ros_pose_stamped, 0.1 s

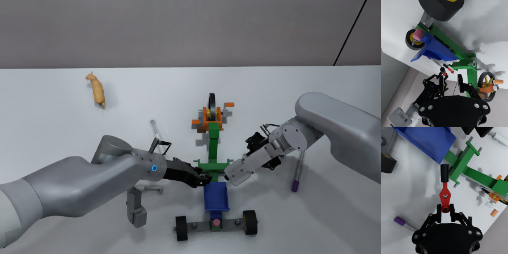R 510 -68 80, 15 26 -95, 75 60 28, 17. L 450 61 112, 15 -66 -73, 68 61 -41, 29. Camera 110 81 1052, 44 0 -90, 1 -100 0
right_pose: {position: {x: 0.5100, y: -0.0683, z: 0.0800}, orientation: {x: 0.418, y: 0.895, z: 0.152, w: 0.011}}
right_gripper: {position: 0.0173}
left_pose: {position: {x: 0.4504, y: 0.0606, z: 0.1125}, orientation: {x: 0.320, y: 0.874, z: -0.306, w: 0.198}}
left_gripper: {position: 0.0286}

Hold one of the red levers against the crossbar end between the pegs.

right_pose: {position: {x: 0.5056, y: -0.0515, z: 0.0801}, orientation: {x: 0.425, y: 0.890, z: 0.162, w: 0.012}}
right_gripper: {position: 0.0000}
left_pose: {position: {x: 0.4512, y: 0.0570, z: 0.1100}, orientation: {x: 0.321, y: 0.874, z: -0.307, w: 0.198}}
left_gripper: {position: 0.0280}
